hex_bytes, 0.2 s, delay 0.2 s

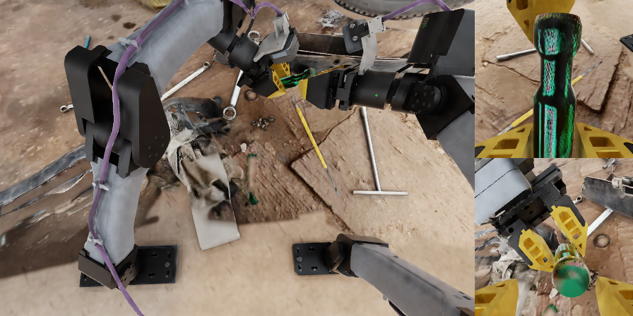R 149 340 277, -73 46 51, 68 42 60, 52. L 108 391 309, 82 47 -33, -36 -3 -93, 25. Camera 584, 2 94 33, 100 -2 0

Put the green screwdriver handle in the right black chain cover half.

8018057FC7FF7FB7ED7147FD7FE802800800800CA6
